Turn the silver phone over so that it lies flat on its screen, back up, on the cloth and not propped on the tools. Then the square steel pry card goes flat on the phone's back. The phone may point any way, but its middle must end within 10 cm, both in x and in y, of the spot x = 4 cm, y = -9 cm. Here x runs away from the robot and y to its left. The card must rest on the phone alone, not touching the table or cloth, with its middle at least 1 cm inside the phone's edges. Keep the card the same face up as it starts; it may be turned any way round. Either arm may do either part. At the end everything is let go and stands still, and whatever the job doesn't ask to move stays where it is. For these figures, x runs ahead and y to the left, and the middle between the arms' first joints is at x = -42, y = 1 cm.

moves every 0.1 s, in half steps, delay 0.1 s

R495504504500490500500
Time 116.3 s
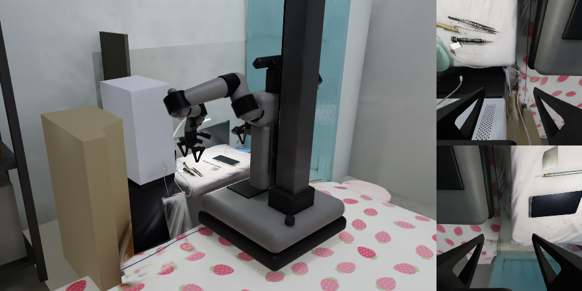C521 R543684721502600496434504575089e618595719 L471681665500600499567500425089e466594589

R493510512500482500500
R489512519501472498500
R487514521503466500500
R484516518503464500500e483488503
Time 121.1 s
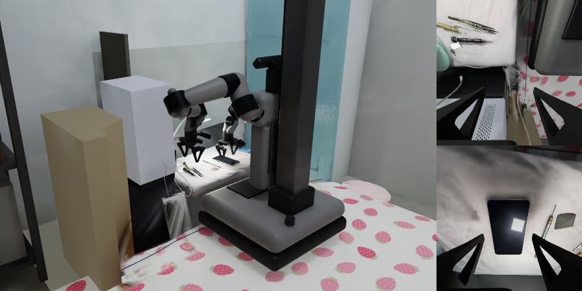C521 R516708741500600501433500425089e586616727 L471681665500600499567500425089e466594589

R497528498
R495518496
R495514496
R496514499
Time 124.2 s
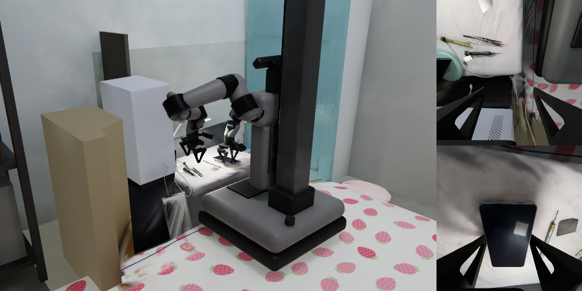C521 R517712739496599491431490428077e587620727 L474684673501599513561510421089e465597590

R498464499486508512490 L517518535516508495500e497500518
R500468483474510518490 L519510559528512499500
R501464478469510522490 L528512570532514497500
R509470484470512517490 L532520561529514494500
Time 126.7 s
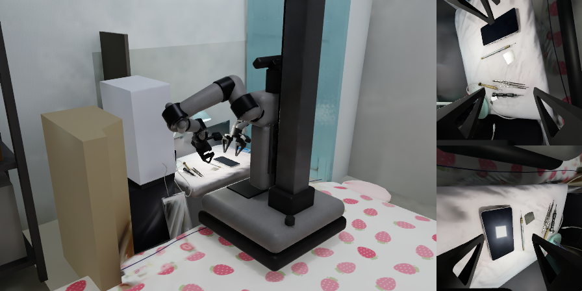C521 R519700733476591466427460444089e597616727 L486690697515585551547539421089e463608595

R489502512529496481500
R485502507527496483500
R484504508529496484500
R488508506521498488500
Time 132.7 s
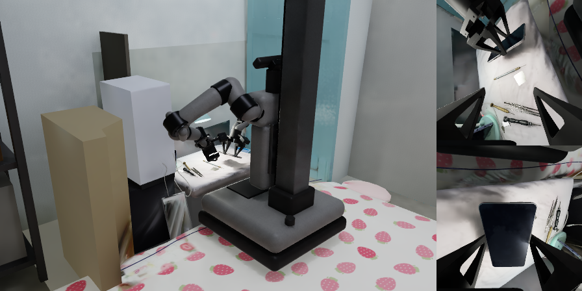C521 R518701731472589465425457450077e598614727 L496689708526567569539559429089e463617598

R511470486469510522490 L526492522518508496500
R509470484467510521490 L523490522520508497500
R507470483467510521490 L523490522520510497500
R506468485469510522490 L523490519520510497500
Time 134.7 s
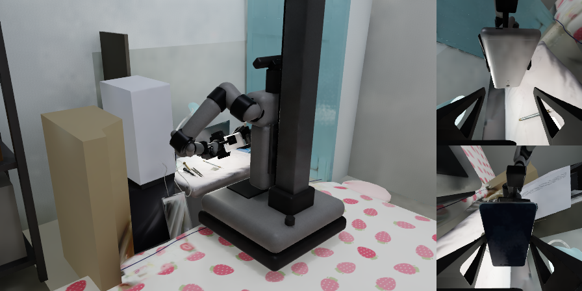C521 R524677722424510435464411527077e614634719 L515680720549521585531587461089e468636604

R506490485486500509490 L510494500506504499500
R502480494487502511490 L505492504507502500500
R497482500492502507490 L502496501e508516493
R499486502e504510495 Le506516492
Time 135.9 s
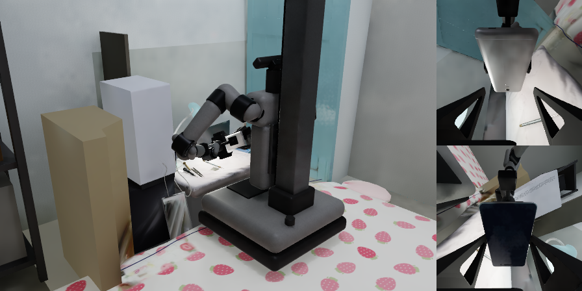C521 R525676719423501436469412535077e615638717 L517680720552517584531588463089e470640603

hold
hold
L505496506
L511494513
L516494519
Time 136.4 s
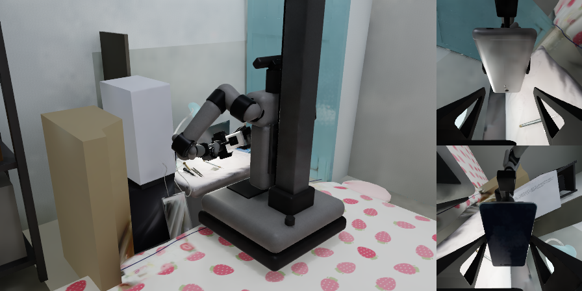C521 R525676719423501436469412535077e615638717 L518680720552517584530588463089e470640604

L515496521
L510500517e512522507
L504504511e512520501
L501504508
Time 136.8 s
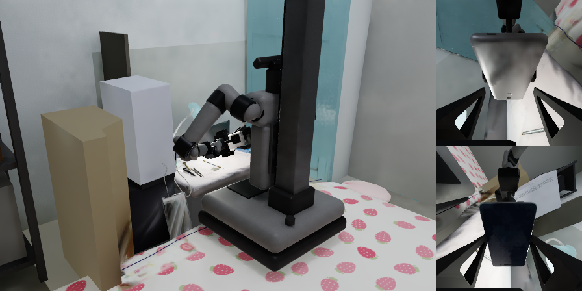C521 R525676719423501436469412536077e615638717 L521679723553517583530588463089e471643605

L504500511
L502502514
L502502514
L501508513
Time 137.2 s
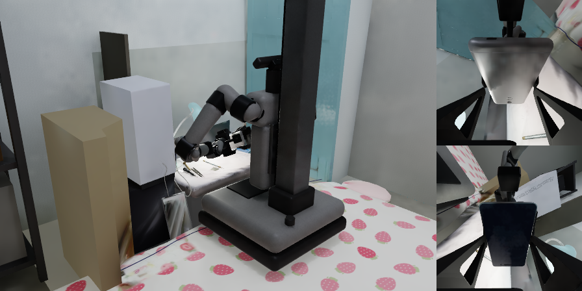C521 R525676719423501436469412536077e615638717 L523678725553516583531588464089e472645606

L498506509
L494506505
L493506502498498499474
L493506502498498499474
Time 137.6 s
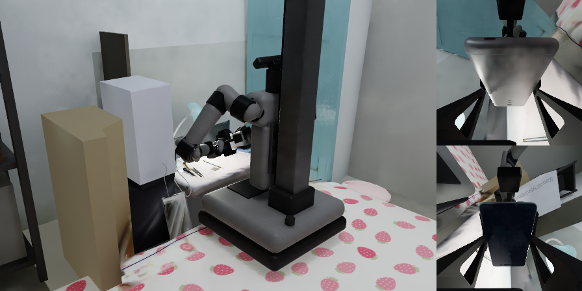C521 R525676719423501436469412536077e615638717 L523678726553516583531588464083e473645607

L493504502500498500487
L492504504500498500488
L493504502500498500488
L494504501
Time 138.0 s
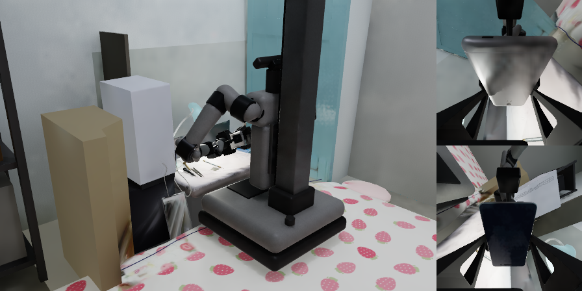C521 R525676720423501436470412536077e615638717 L523679726553516583531588464077e473645607

L494504501
L494504501
L494504501
L496504502
L496504502
L494504501
L494502501
L494502501
R501500498502500501515 L494502501
R501500498502500501515 L496502502
R500500500500500500511
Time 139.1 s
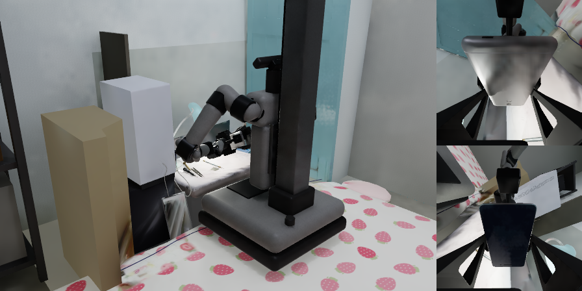C521 R525675719423500436470411535084e616638717 L522680726552517584531588463077e473646608

R502506504 L510488497
R500502503 L510490497
L508490499
L506494499
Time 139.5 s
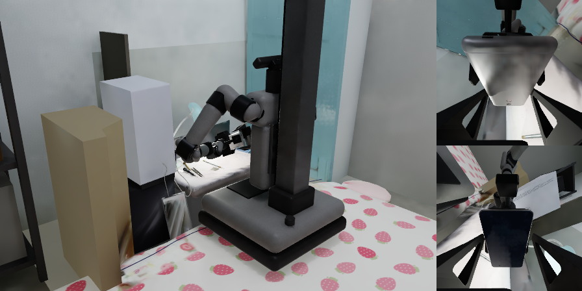C521 R525675719424500436470411535089e616638717 L522680726552517584531588463077e473646607

L504498498
L504498498
R517500515
R535500531
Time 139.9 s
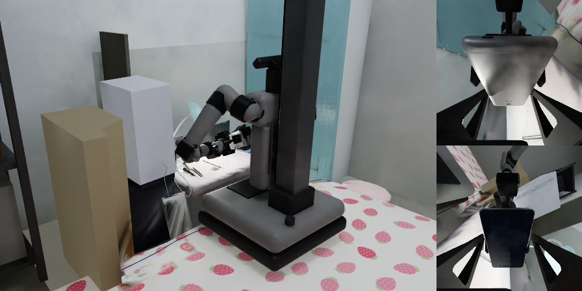C521 R525675719424500435470411536089e616638717 L522679726552517584531588464077e473645608

R548504546502502494481 L499504504497504508490
R553508549504504488481 L498510506493506517490
R537504534504504491491 L496514505491504516490
R521504528507506488500 L493516510490506520490
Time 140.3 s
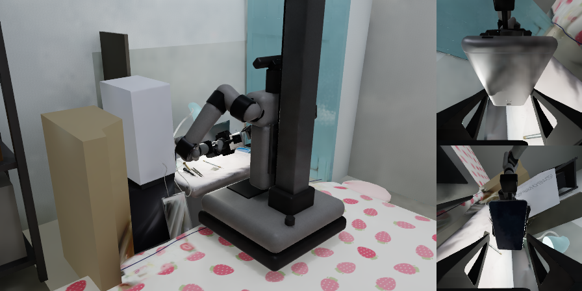C521 R534677727422504437466413536069e617635718 L522680727553521582525588461077e472644608

R517510527508508479500 L496524512486510529490
R515512531510512473500 L493524517486510537490
R512508531512512474500 L490524517486510537490
R510506527512510474500 L491526516484510535490
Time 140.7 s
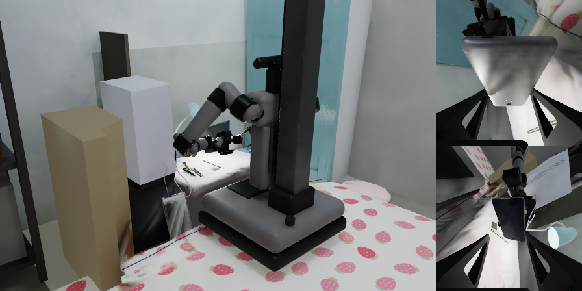C521 R538679732420518443456417535069e619627719 L522684728553538576505588452077e470641612

R509510524510510473500 L489526519484508535490
R510508527510510473500 L489524519486510537490
R510508527510510473500 L490524517486510537490
R510508527510512473500 L488524516484508535490
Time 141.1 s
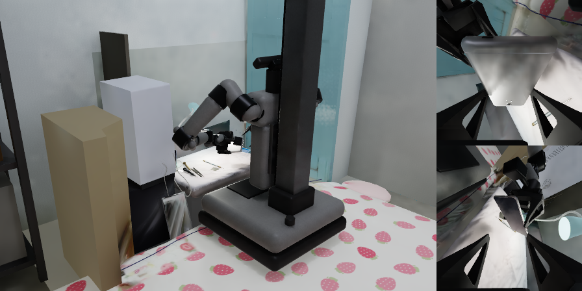C521 R540682736422537450443425534069e621616720 L521689731546558567480580444077e469637618

R510508527510512473500 L488524516484508535490
R513508527510510473500 L487522518486510537490
R511508526509510474500 L486522519486510537490
R511510526509510474500 L489522519487510535490
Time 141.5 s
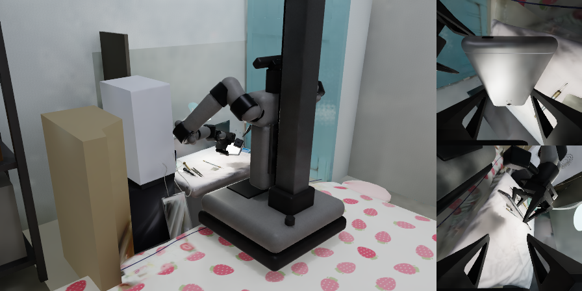C521 R542685741427555459432435534069e623608720 L519694734535575556458566438077e469633626

R512510524509510474500 L490522517487510535490
R511508526510512473500 L491522516484510535490
R509508524510512473500 L488520516484508535490
R511508523509510474500 L489518519486510537490
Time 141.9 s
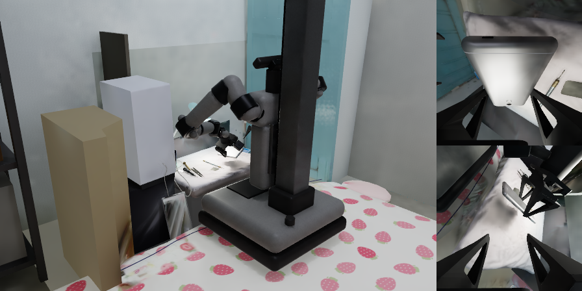C521 R544688745436570469424447536069e624602718 L518699736519587546440547436077e471630635

R511510523507510473500 L489520519486510537490
R512510524507512473500 L489518519486510537490
R511508523509512474500 L490518517487510535490
R511508523509510474500 L490524517487510535490
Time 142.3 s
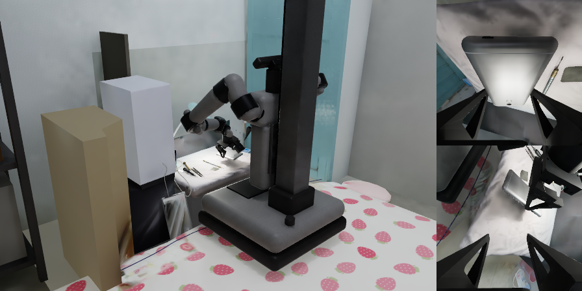C521 R547691750449583478418460540069e625599718 L516703739500593536426524438077e476628645

R510508520507510473500 L488532516486510537490
R507506518507508478500 L492534511491506526490
R504504511503506485500 L497530508495502514490
R502504507503504490500 L494530501497500508490
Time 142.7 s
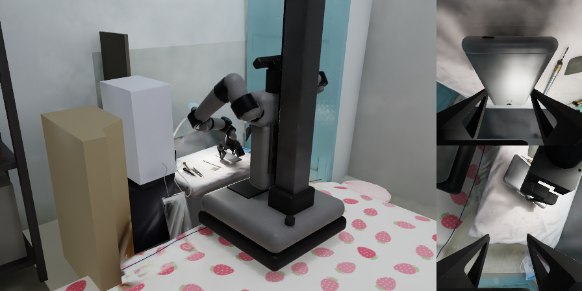C521 R550693754462591486415472545069e625597717 L515709741485594529419505442077e482627653

R502504504503502490500 L492528497497500508490
R500502503502502491500 L494522498496500505490
R499500504502500494500 L496514502
R502502504503502492500 L495510504
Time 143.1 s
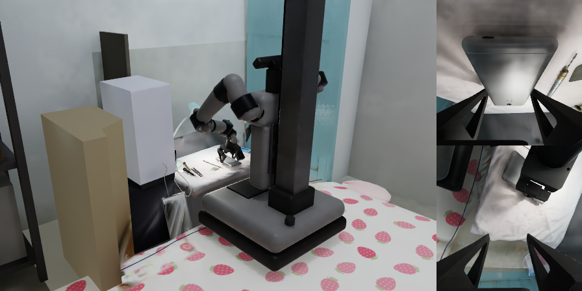C521 R550694756467594488415476547069e624596718 L515714741482595527418501442077e484629654

R504504508504504488500 L496512502
R502504507504502488500 L494512501499498504490
R501504508503502490500 L494514501
R502504507503502490500 L494514501
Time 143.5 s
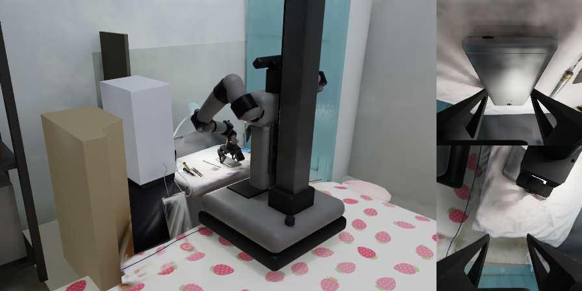C521 R551695757473596491415480548069e624597718 L515715741481594527418500442077e485630655

R502504504502502491500 L496514499
L495512496
L494512495
L494512495
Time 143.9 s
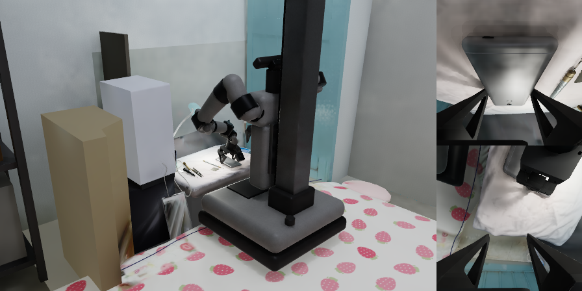C521 R552695758476597492415483550069e623597718 L515716742481594528418500442077e486630655

L495512496
L494512495
L494512495
L494512495
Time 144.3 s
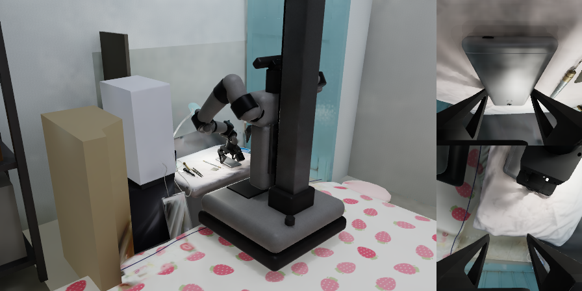C521 R551695758477597492415484549069e623597718 L515716742481594528418500442077e486630655

L494512495
L494512495500498500515
L495512496500498500515
L494512495499498502511
L490512493
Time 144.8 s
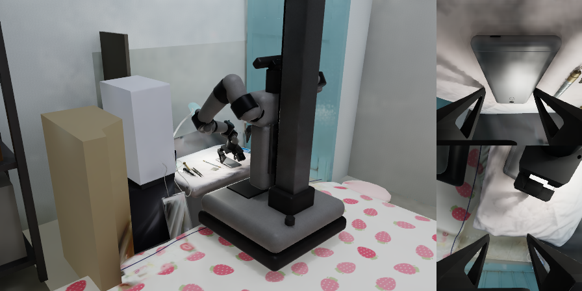C521 R551695758477597492414484549069e623597718 L516715743482594529418501443089e486630655

L489512492
L489512492
L489512492
L489512492
L490494490
L493476490
L482458474498494503500
L472444464499490502500
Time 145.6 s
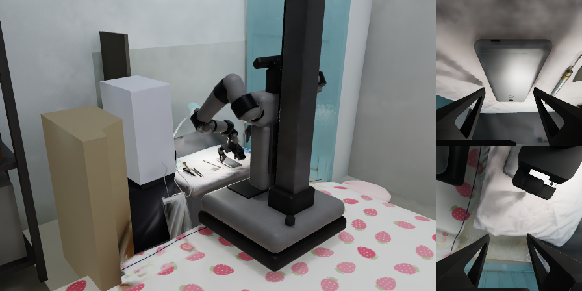C521 R551695758477597492414484549069e623597718 L517712741482594528418501443090e484629654

L468468469498492503500
R486502489 L455490460495488504500
R472504477502502497500 L453494443496484502500
R461506469 L447494434496484502500
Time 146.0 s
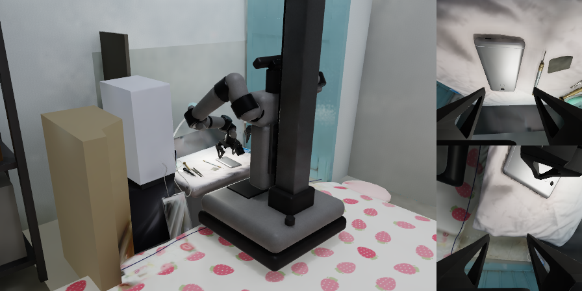C521 R550696757478597493415485550069e623597718 L513705735481594527421502439090e477624648

R452506464501500496500 L443492436496484502500
R448508462502502494500 L443492436494484501500
R442508454501500496500 L447492434494484501500
R442508454501500496500 L445492432496482502500
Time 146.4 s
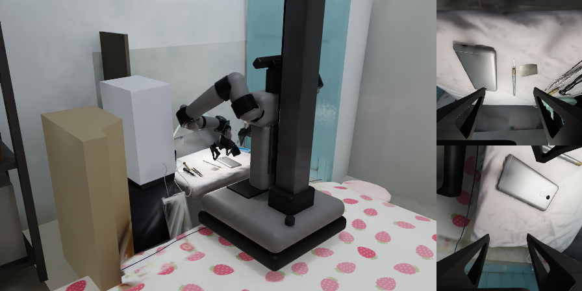C521 R541697749482598494415487551069e619600720 L505702722481595525427503432090e470620637

R444508458502502494500 L445492432496482502500
R442508457501502496500 L449492435494484501500
R440508456501500496500 L449490435496484499500
R442510457501500496500 L449490435496484499500
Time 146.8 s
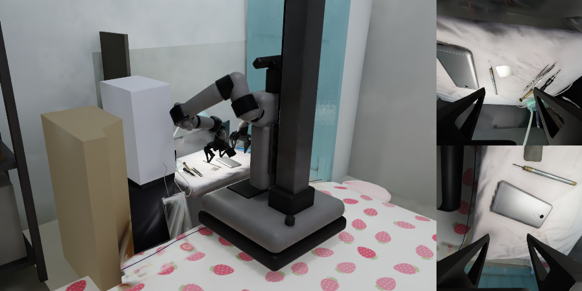C521 R530699741487599496415491553069e613606723 L497700710480596521434502425090e465615626

R442508454502500497500 L450490436497484500500
R443508456501502496500 L450490436497482500500
R440508453501502496500 L453488436497484498500
R439508458501502496500 L450490436497484500500
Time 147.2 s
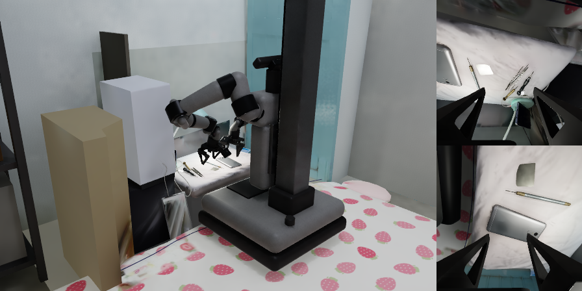C521 R519701732490599497416494554069e604613725 L489697698479596518441502419090e463609615

R444510458502502494500 L450490436497484500500
R447510461502502494500 L453490436497484498500
R447508461501500496500 L454488441497484500500
R465506477 L468494459497490500500
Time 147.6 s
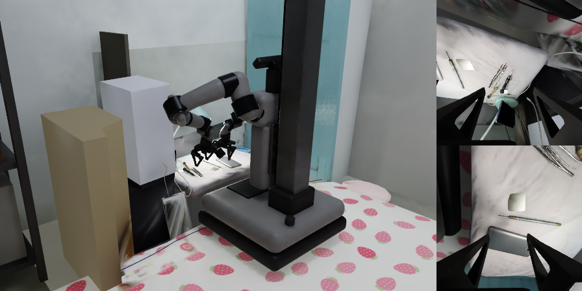C521 R508703723495600498417497555069e592619726 L481694686479597515449502414090e463602604

R475510484501502498500 L478496466498492499500
R479516487502504497500 L475494469497492500500
R481518486501502496500 L477494468497492500500
R480512483 L479498472497492500500
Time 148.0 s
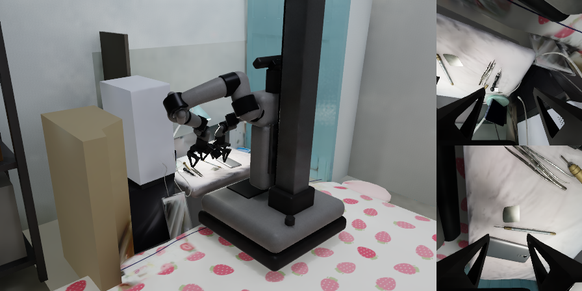C521 R503705719496600500417497556070e585622725 L477693680479597513454502411090e464598598

R487512491500502497500 L483498475498494499500
R492512491 L487498481e506480492
R494512491500500497500 L487498483497496500500e505482496
R496512492 L484498488
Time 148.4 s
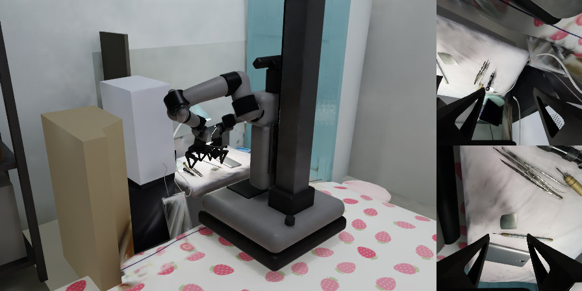C521 R500706717497600500417498556070e581624724 L476692676480597512456502410090e465595595

R496510495 L481500489498494503500
R496510495500502497500 L482500484499494502500
R496510495 L483498485
R498510496 L484500488
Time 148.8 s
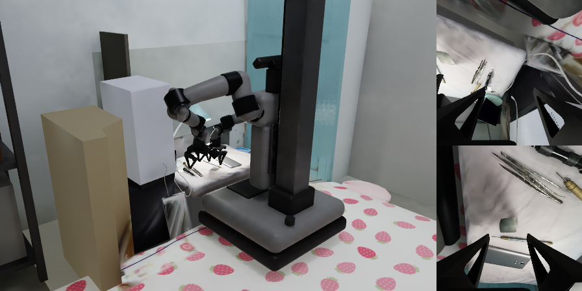C521 R498707716498600500417499556070e579625724 L474692674479597512457502410090e466594594

R501508498 L493502492
R503508500 L495502494
R504506501 L495502494
R503506500 L495502494
R503504500 L495502494
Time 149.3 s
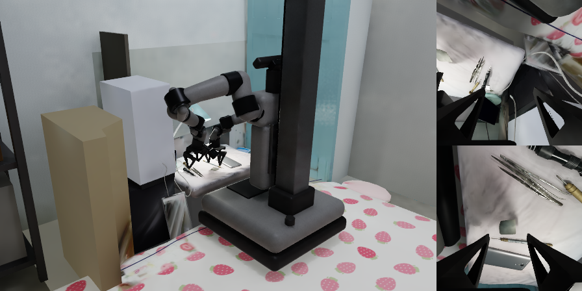C521 R498707716499600500417499556070e578625724 L473692674479597512457502410090e466593593

R503504500 L495502496
R500502500 L495502496
R502500501
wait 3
R500506500500496500500
R502514501500492500500
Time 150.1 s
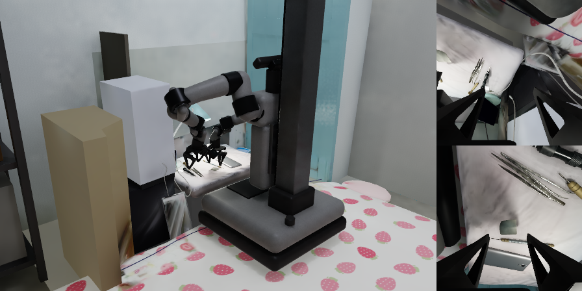C521 R498708716499600500417499556070e578625723 L473692673479597512458502409090e466593593

R503522502501490498500
R503524500500492500500
R501516498
R497510498
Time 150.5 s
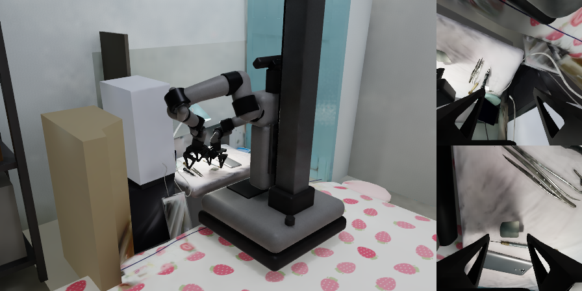C521 R499712716500600500415500552070e578626723 L473692673479597512458502409090e466593593

R496510502
R497512500
R494510498
R496510499
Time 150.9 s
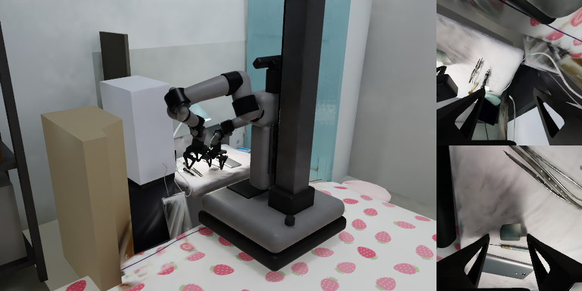C521 R499714716500600500415500552070e578628723 L473692673479597512458502409090e466593593

R496510499
R496510499
R494506501
R496504499
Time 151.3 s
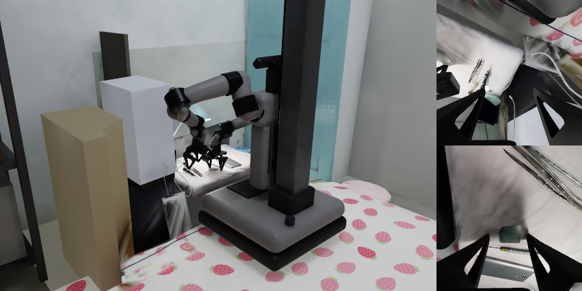C521 R499715716500600500415500552069e578628723 L473692673479597512458502409090e466593593

R496504499502498501495
R497504500502498501495
R498504499500500500491
R498504499499500502491
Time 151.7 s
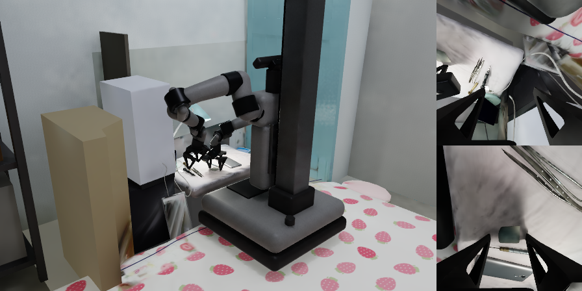C521 R499715716500600500415500552064e578628722 L473692673479597512458502409090e466593593

R498504499499500502491
R501504498499500502491
R501504498500500500491
R500502497500500500491
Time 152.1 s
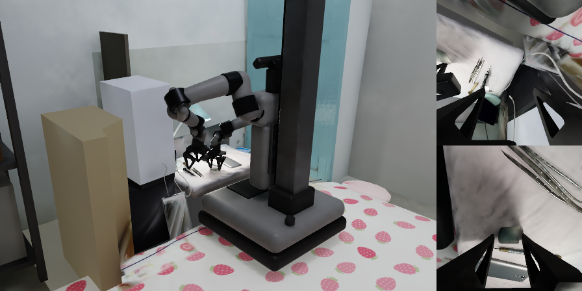C521 R499715716500600500415500552050e578628722 L473692673479597512458502409090e466593593

R500502500500500500491
R501504498500500500491
R502504501500500500491
R503502500500500500491
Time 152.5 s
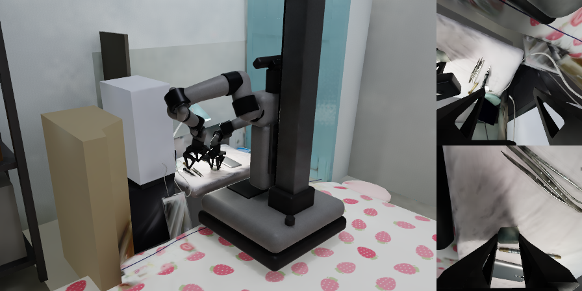C521 R499715716500600500415500552038e578628722 L473692673479597512458502409090e466593593

R502502501500500500495
R501502498500500500495
R501502498500500500495
R501502498500500500506
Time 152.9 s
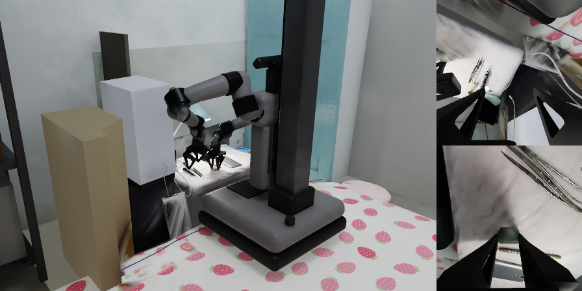C521 R499715716500600500415500552038e578628723 L473692673479597512458502409090e466593593

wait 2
R503488502
R506472505
R514454518
R519440529
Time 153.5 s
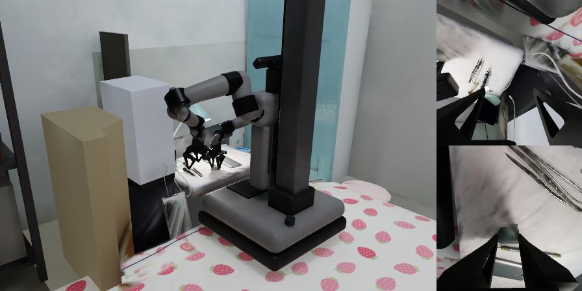C521 R500713716500600500414500551038e580627723 L473692673479597512458502409090e466593593

R533454547
R540470560
R549482561
R548486560
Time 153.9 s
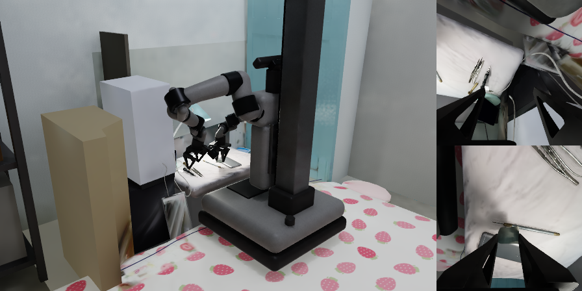C521 R507707725500600500414500552038e587620726 L473692673479597512458502409090e466593593

R538486553
R530488547
R524490538
R511490523
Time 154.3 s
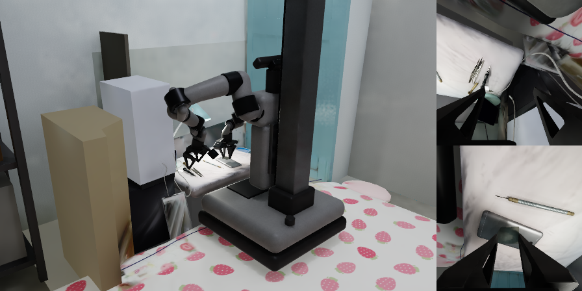C521 R515706734501600500414501551038e594616726 L473692673479597512458502409090e466593593

R503502512
R498512506
R500514507
R499514504
